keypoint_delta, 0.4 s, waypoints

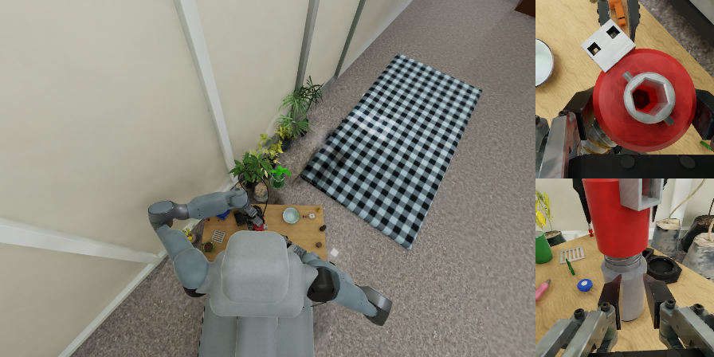R 33 1340 252, -75 34 56, 60 -1 80, 22. L -23 1298 281, 37 87 -33, -67 1 -74, 70. Camera 1557, 2 91 42, 100 -2 0

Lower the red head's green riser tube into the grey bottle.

R500500500497500496502500503 L499515500528500531474500470
